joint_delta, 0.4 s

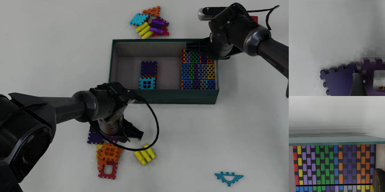R joints 30 130 -101 -13 54 38, 448 -91 77, 24 -1 -97, -1 -100 0, 2. L joints -33 108 -46 15 35 -26, 242 188 30, 3 14 -99, -32 -93 -14, 47. Camera -12 24 856, 40 9 -91, 3 -100 -8

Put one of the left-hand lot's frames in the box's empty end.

R500500500500500500498 L509450440440595526488
